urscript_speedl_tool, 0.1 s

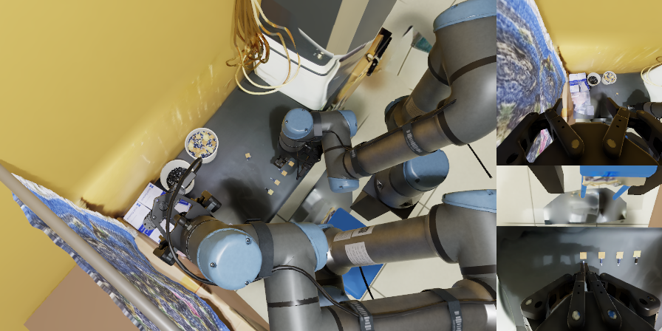R 126 1233 391, 0 100 0, -59 0 -80, 3. L -140 784 117, -39 87 30, 62 1 79, 88. Camera 1255, 0 96 28, 100 0 0

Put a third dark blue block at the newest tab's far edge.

speedl(in_tool([0.011, 0.000, 0.013, 0.00, 0.00, 0.00]), a=5) # right
rq_move(254) # right
speedl(in_tool([0.000, 0.000, 0.000, 0.00, 0.00, 0.00]), a=5) # left
rq_move(0) # left
